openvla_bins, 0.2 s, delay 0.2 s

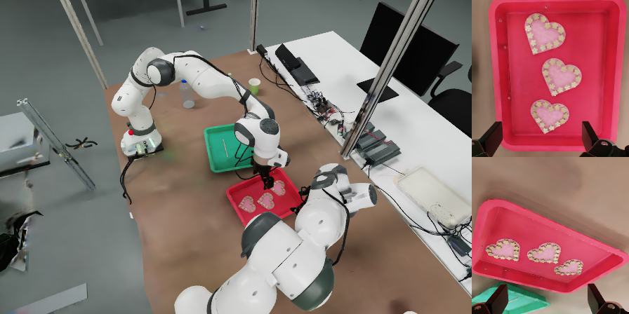R 259 195 1170, -56 21 80, -50 69 -52, 87. L 110 108 1207, -1 61 79, 47 70 -54, 87. Camera 1196, 0 -61 -79

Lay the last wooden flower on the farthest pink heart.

128 128 128 128 128 128 254 128 128 128 128 128 128 255
